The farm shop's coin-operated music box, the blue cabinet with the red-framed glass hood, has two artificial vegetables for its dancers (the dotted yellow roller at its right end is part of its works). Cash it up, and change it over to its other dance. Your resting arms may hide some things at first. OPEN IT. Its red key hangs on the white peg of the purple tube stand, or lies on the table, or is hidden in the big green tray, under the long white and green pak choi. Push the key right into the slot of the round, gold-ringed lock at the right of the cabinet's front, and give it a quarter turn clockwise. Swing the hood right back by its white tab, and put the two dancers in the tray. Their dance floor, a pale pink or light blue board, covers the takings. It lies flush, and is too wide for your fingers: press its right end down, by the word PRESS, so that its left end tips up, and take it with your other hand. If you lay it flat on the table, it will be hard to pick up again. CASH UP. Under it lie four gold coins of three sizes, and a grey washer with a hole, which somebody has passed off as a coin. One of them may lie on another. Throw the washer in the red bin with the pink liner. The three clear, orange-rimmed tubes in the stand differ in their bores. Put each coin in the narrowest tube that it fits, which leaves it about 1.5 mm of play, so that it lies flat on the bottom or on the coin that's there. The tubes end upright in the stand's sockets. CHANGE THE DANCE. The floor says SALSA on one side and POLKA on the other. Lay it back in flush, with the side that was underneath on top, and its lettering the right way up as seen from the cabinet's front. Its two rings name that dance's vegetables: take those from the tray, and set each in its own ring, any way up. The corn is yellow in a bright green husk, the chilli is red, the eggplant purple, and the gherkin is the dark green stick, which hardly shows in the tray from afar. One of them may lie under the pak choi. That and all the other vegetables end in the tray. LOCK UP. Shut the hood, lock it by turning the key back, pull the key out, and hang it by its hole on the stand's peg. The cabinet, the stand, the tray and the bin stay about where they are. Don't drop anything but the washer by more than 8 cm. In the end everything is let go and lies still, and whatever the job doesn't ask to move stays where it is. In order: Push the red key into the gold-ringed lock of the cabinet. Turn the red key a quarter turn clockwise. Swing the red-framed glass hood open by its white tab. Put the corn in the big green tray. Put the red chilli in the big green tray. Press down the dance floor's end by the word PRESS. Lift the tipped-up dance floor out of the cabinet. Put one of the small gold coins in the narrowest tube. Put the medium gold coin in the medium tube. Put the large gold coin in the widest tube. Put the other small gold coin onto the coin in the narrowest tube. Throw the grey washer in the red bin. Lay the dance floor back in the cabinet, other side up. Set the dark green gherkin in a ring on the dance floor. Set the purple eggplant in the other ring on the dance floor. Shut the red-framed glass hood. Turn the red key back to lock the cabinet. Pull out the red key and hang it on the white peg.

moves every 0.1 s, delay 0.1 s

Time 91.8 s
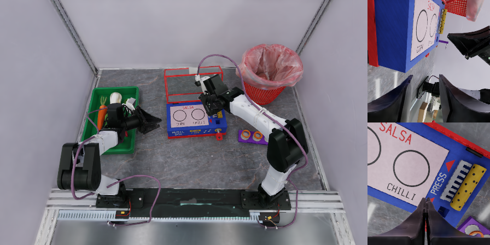C560 R517706381474583549587498550000 L468703371581533549530406514035

R495506508503503501500 L516492504512505495500
R496509505502503501500 L514496503509505496500
R498513502 L512496502508504497500
R499516500 L510495503509503498500
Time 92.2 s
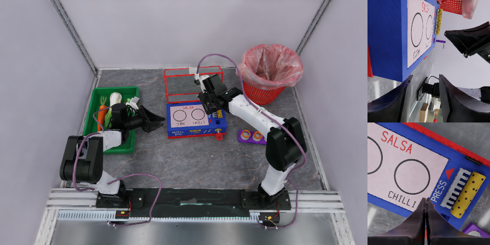C560 R516706383472581552587499549000 L471704372583529548527404511035

R500518498 L510495503509503499500
R500518498 L509496503508502499500
R501517498499502498500 L509497503507502499500
R500514498 L507495502507502499500
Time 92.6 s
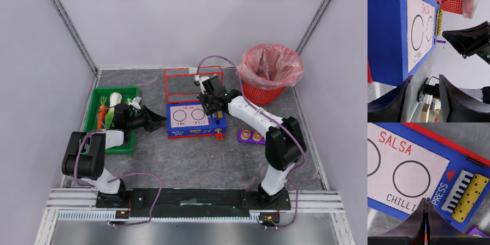C560 R516708383472581552587499549000 L473705373583528548527404509035

R500512498 L505493501507502499500
R501510498 L504491500507502499500
R501510497 L504491499507503499500
R501511497498502498500 L504491499507503499500
